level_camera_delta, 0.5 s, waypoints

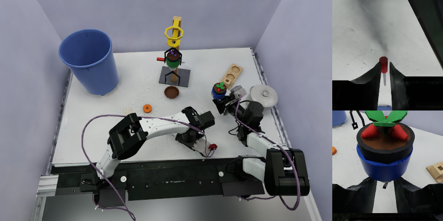R 237 804 490, -57 8 82, 82 0 57, 31. L 72 907 322, 7 100 -5, -59 0 -81, 13. Camera 957, 0 88 47, 100 0 0

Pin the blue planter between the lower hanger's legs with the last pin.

R500500500500500500469 L485477529501445485487
